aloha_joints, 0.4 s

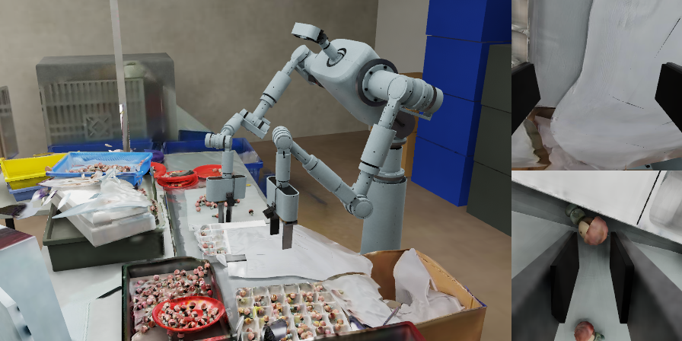R joints -1 102 -153 56 -149 81 -43, 520 15 20, 10 9 -99, 98 18 11, 23. L joints -156 -89 102 -113 -7 132 -17, 456 407 134, 1 -1 -100, 1 -100 1, 88. Camera 999 1680 857, -32 -88 -34, -94 34 0
[-2.724, -1.554, 1.784, -1.973, -0.128, 2.297, -0.290, 1.00, -0.024, 1.787, -2.679, 0.972, -2.608, 1.411, -0.742, 0.26]

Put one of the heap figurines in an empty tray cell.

[-2.724, -1.554, 1.784, -1.973, -0.128, 2.297, -0.290, 1.00, -0.025, 1.791, -2.679, 0.968, -2.609, 1.411, -0.741, 0.26]
